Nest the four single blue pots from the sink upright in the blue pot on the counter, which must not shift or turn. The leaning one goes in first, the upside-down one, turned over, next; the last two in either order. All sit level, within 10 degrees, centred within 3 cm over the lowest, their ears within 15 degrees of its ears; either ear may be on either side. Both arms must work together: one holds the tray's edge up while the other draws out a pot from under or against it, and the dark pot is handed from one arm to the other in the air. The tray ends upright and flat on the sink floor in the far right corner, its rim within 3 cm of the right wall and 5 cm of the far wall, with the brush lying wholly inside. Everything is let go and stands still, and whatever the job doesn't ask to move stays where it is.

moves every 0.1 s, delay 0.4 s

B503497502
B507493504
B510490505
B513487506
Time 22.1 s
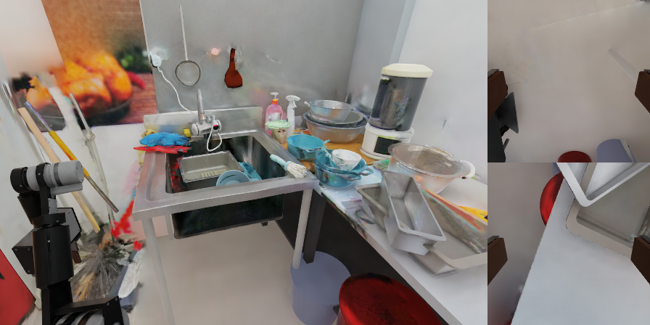C528 R610565333502595532577478560075e675544310 L378644357500600498496502600074e411631313 E500528

B514486507
B514485507
B514485508
B514485508
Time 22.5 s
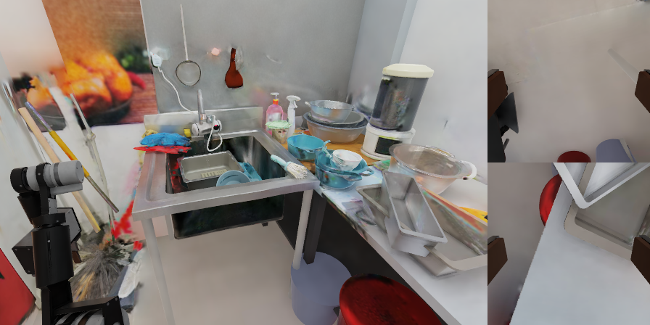C528 R611565334502595532577478560075e675544311 L379644357500600498496502600074e411631314 E500528

B515485508
B515485508
B515485507
B515485507
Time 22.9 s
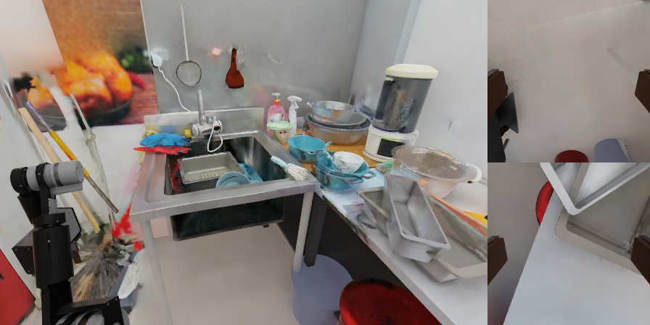C527 R614565333502595532577478560075e678544310 L382644357500600498496502600074e414631313 E500528

B514485507
B514485508
B514485508
B514485508
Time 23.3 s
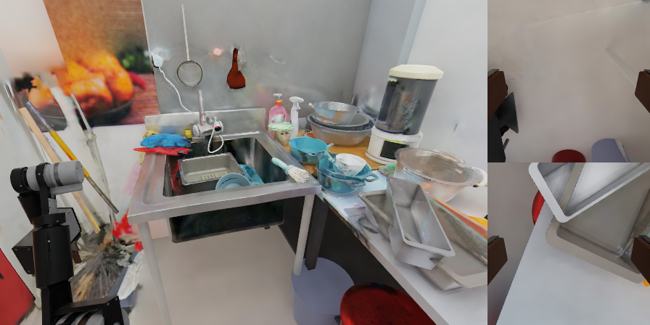C527 R612562331502595532578478559075e677542308 L381642357500600498497502600074e413629313 E500528

B515485508
B515485507
B515486507
B515485507
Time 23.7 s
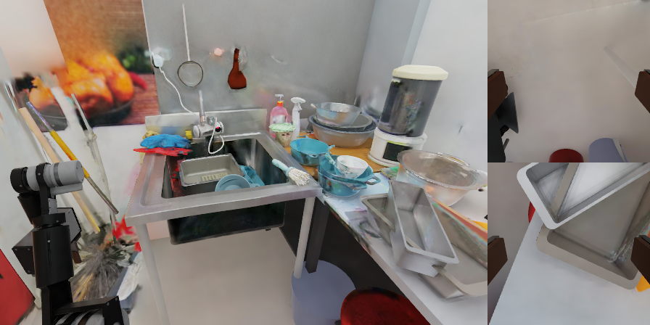C526 R614561334502595532577478560075e678541311 L382641358500600498496502600074e414628314 E500528

B514485508
B514485508
B514485508
B514485508
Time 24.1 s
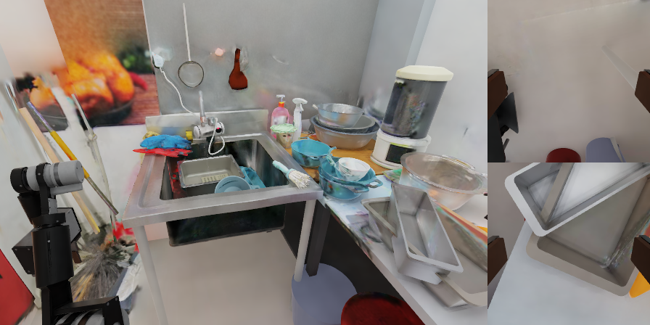C528 R610564336502595532577478560075e675543313 L378643358500600498495502600074e411630314 E500528

B514485507
B515485507
B515485508
B515485507
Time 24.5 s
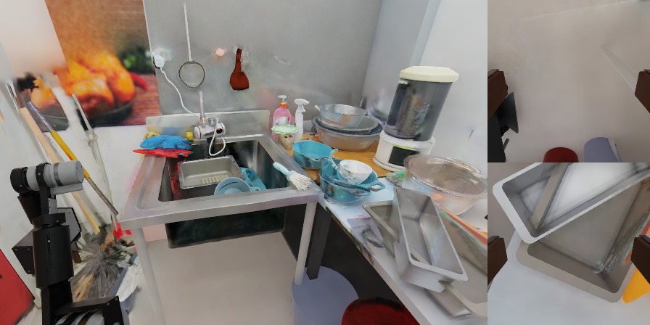C527 R613563334502595532577478560075e677542310 L381642358500600498496502600074e413629314 E500528

B514485508
B514485508
B514486507
B514486508
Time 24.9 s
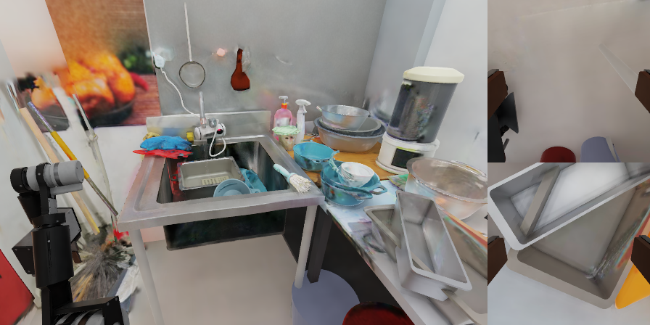C527 R613563333502595532577478560075e677543310 L381643355500600498495502600074e413630311 E500528

B515485508
B514485507
B515485507
B514485507
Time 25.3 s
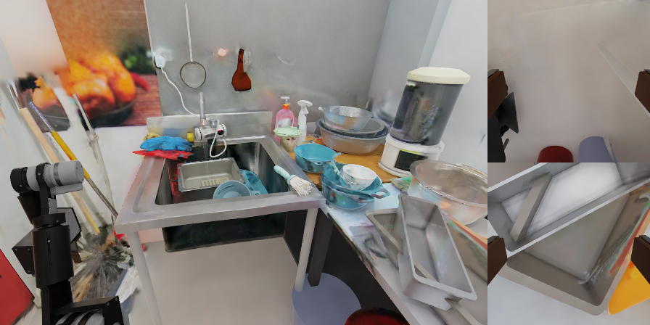C529 R609563333502595532576478561075e674542310 L377643352500600498494502600074e410630309 E500528

B515485507
B514485508
B514485508
B511488506
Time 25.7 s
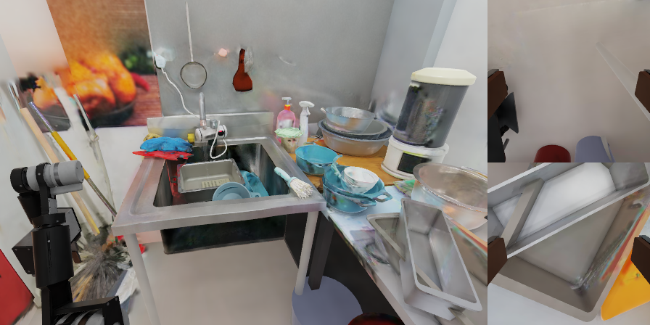C527 R613562334502595532577478560075e678541311 L381642357500600498496502600074e414629313 E500528

B508492504
B504495502
hold
hold
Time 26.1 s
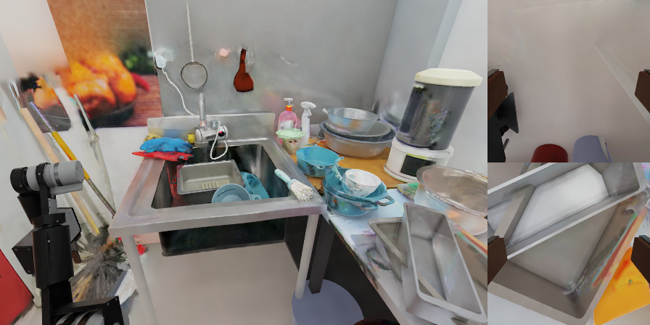C528 R612566333502595532577478560075e676545310 L380646356500600498496502600074e412633312 E500528

L498500501e499501500
L494502503501501501500e494502500
L488504506502503502500e488505499
L481505508503504502500e482507499
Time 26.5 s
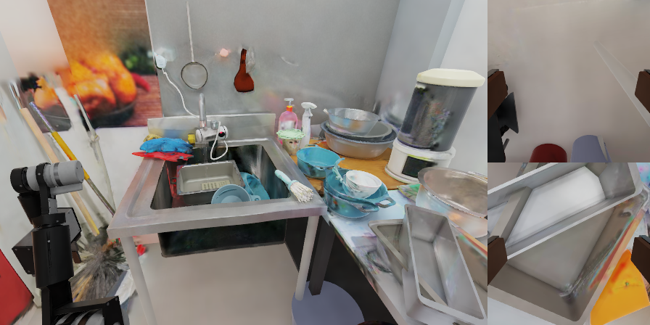C528 R611564330502595532578478559075e675543306 L380643357500600498497502600074e411630312 E500528

L475506510504505503500e476509498
L470507512505506504500e470511496
L465508514506507504500e465511495
L461507515506509505500e460511493
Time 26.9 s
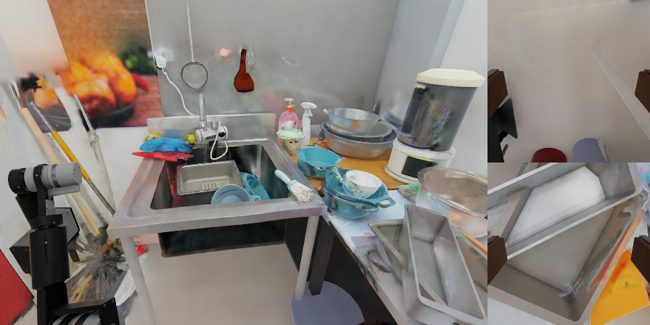C528 R611564330502595532578478559075e675543306 L376644359498600500500500600074e407632312 E500528

L458506514506510506500e455511491
L455505514506511506500e451510488
L454503514506513506500e447507486
L454501512506514507500e444505482
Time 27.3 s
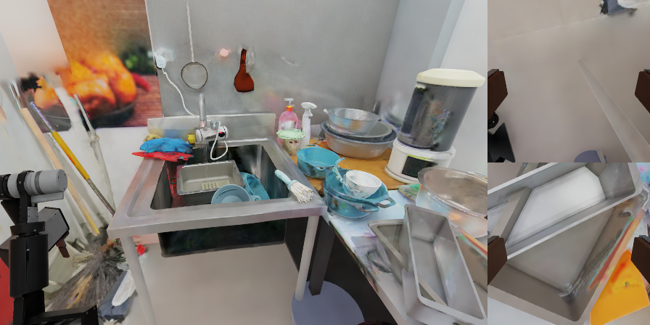C528 R611564330502595532578478559075e675543306 L362647365493599510511491599074e393636310 E500528

L455499510505514508500e441502479
L457498509505515507500e439497476
L459496507504517507500e438493473
L463494503503517507500e438487472
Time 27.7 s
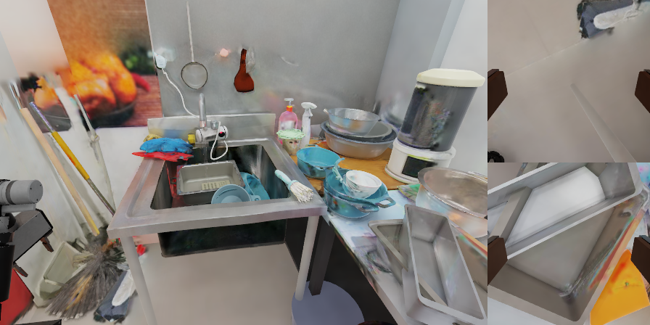C528 R611564330502595532578478559075e675543306 L342649372487597522531483593074e371640305 E500528

L467493501502518506500e438481469
L471492498501518505500e440475468
L476491494500518505500e442469466
L481491491499518504500e445463466
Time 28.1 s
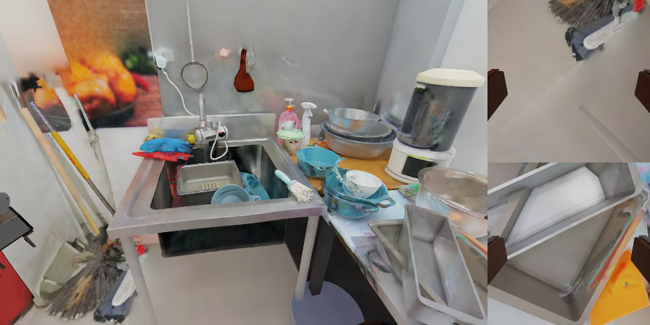C528 R611564330502595532578478559075e675543306 L325647377485593533556480581074e344638294 E500528

L486491488498518503500e449457466
L491491485497517502500e454451467
L495491482496516500500e459446469
L499490479496515499500e465441471
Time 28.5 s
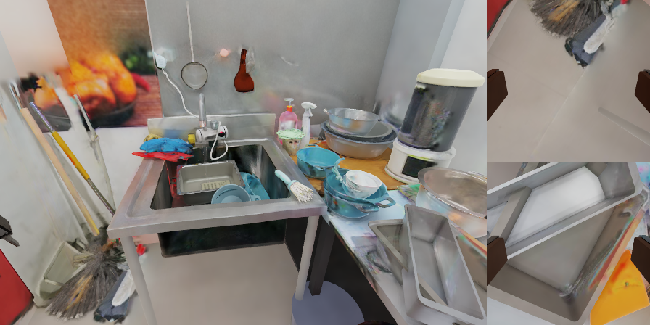C528 R611564330502595532578478559075e675543306 L314644376489591539578483561074e318625280 E500528

L502489478495513499500e471438474
L505489477494512499500e477434479
L508488477495510497500e483432481
L509488477495508497500e490432485
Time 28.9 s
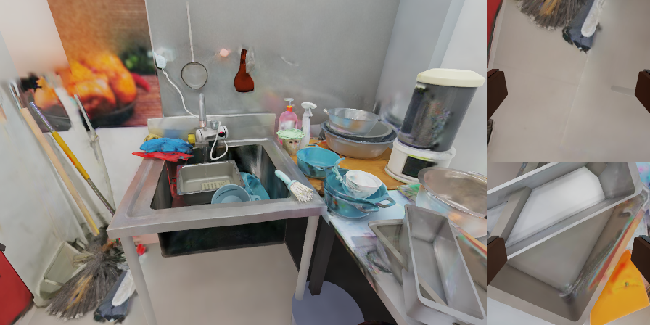C528 R611564330502595532578478559075e675543306 L312639370499593538591485538074e299603266 E500528

L511487478494507497500e496433490
L513487480494505496500e502434494
L513485483496503497500e507434497
L513481488497502497500e513436498
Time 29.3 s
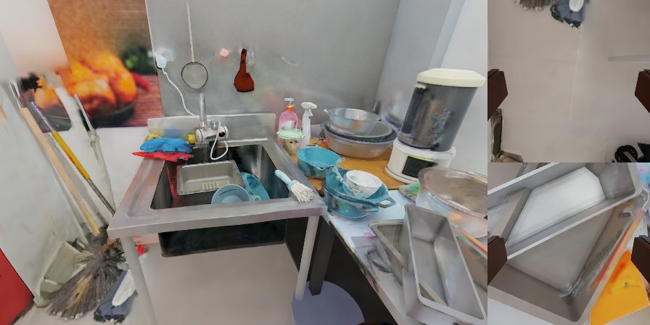C528 R611564330502595532578478559075e675543306 L315634360509595530596483523074e289575257 E500528

R501498500e498501501 L515478492498501496500e521432503
Re495506502 L518480494498500497500e530426505
R498504500e498506496 L517481496499499498500e540422508
R500506499e498508494 L514484498499498498500e550417510
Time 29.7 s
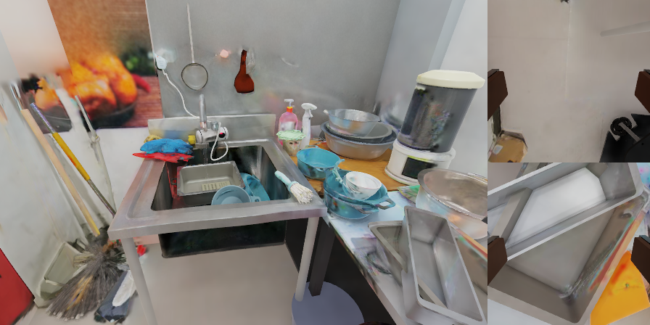C528 R611565330502595532578478559075e676544306 L321631351517596521596480518074e289550255 E500528

R501507499e497512493 L511488498499497498500e560411515
R500509500e496514493 L510490500500497499500e571405517
R500510499e496515491 L509491501499497500500e581402521
R502509498e489524498 L508492502499497500500e590400523
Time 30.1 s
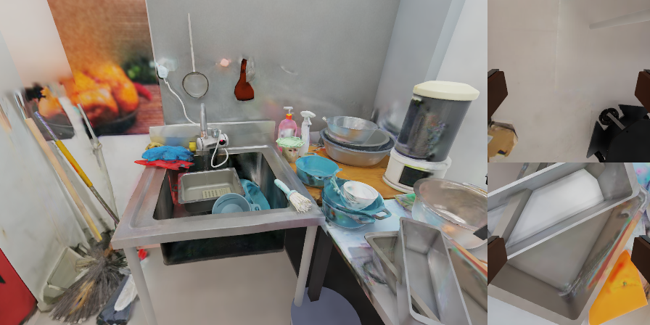C528 R612575332502595532577478560075e677553311 L330635347521596519595476521074e291548254 E500528

R495515501e505510480 L507496505501497500500e598391525
R499508501e508500477 L505496504501497501500e604380527
R500505500e506499479 L504497503e609376528
Re505497479 L503498502500499500500e612372529
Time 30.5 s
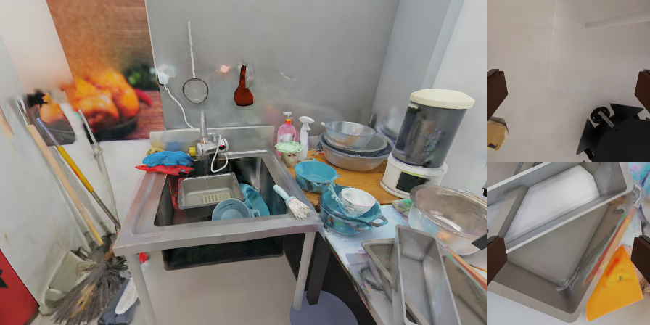C527 R610578330503595532577478560075e673559312 L330636346521596519593475525074e288548254 E500528

Re507494477 L501499501e613371528
Re509491476 Le613370527
Re510490475 Le613370527
Re510489474 Le613370527
